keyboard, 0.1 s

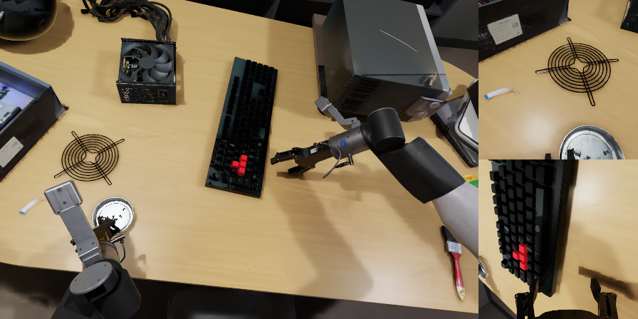R 242 677 339, -62 79 -4, 79 62 -4, 70. L -198 706 170, -35 75 56, 84 0 54, 21. Camera 726, 16 88 45, 98 -18 0

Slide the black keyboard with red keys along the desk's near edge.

L> r7
